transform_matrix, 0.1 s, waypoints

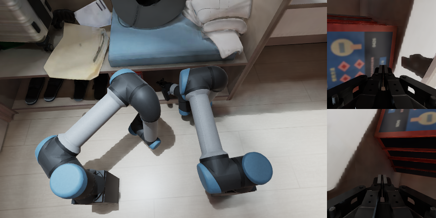R 689 -4 56, 65 63 -43, 31 30 90, 1. L 613 161 58, 85 30 -42, -40 -13 -91, 1. Camera -108 -2 1175, 46 -2 -89, -6 -100 -1
right matrix: -0.694 0.308 0.651 0.689 0.720 0.296 0.627 -0.004 0.001 0.904 -0.427 0.056; gripper: 0.001
left matrix: 0.332 -0.402 0.853 0.613 -0.943 -0.135 0.304 0.161 -0.007 -0.906 -0.424 0.058; gripper: 0.001

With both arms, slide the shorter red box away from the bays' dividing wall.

right matrix: -0.680 0.313 0.663 0.690 0.733 0.284 0.618 -0.010 0.005 0.906 -0.423 0.061; gripper: 0.000
left matrix: 0.324 -0.401 0.857 0.616 -0.946 -0.136 0.294 0.157 -0.002 -0.906 -0.424 0.059; gripper: 0.000
